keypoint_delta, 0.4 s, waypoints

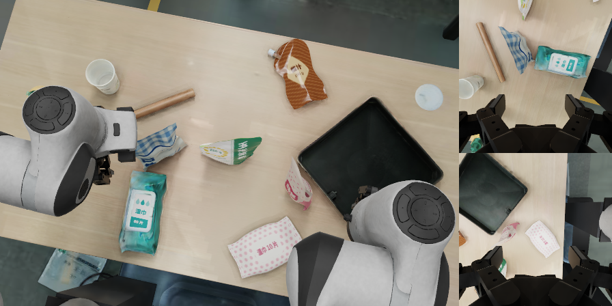R 218 872 21, 1 100 -4, -21 -4 -98, 85. L -241 955 183, -1 100 2, 6 2 -100, 78. Camera 1300, 0 98 19, 100 0 0

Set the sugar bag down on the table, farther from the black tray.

L539617554536499498466503490
